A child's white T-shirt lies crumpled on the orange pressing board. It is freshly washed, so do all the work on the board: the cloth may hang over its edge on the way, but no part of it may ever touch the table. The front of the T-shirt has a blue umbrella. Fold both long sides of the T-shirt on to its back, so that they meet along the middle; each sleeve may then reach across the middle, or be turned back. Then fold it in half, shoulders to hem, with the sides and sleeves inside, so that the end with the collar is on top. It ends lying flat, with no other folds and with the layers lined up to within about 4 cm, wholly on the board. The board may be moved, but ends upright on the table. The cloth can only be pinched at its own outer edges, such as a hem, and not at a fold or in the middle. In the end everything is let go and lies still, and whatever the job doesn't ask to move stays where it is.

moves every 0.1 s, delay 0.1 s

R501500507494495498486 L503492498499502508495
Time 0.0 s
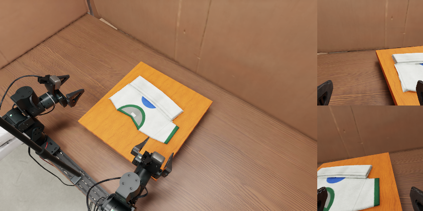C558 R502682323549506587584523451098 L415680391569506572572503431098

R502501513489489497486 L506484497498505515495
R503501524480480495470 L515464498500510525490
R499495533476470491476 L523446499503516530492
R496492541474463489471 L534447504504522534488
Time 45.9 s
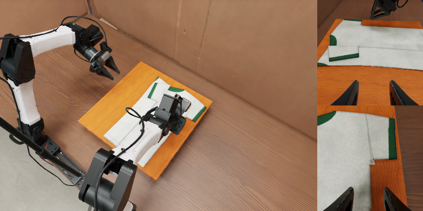C558 R522699360539575553580500440036 L456679399575546452447499415035

R500535500495497503500
R498524498497497502500
R499516499498498501500
R499513498498498501500
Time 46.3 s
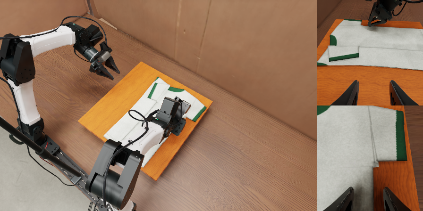C558 R521706361538577552581500441036 L456679399575546452447499415035

R500512499498498502500
R500510499498498502500
R500509499498498502500
R500508499
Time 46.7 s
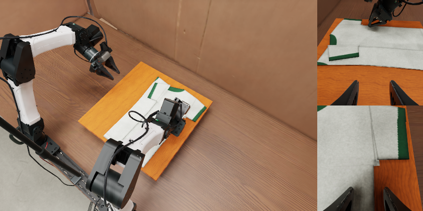C558 R521707361537577552581500442036 L455679399575546452447499415035

R500508499
R501507499
R501504499
R501502500
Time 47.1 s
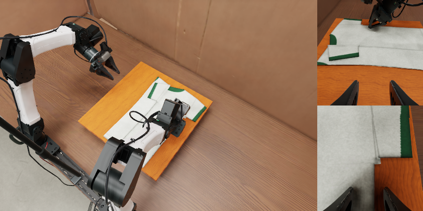C558 R521709360536578552582500443036 L455679399575546452447499415035

hold
R500501500499500500464
R500501500499500500464
R500501499499501499487
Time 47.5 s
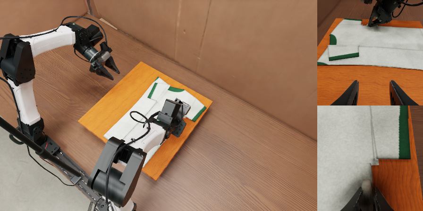C558 R522709360536578552582500443012 L455679399575546452447499415035

R499500500500500500490
R499500500500500500490
R499500500500500500490
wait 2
R500491500
R499481500499500499490
R498467502499500498490
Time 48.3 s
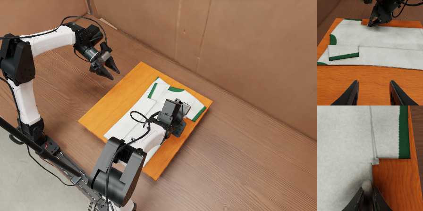C558 R521709360535579550582500443012 L455679399575546452447499415035

R497455505500501496490
R496443512502500493490
R496434517505500490490
R495433519505501489490
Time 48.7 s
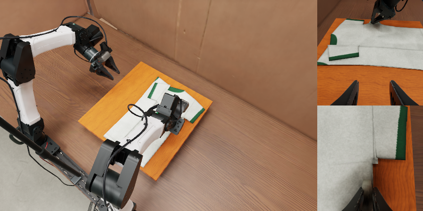C558 R518701360535583544583495444012 L455679399575546452447499415035

R493436517504502488490
R489440518502503487490
R487442519502503487490
R484451522500503485490
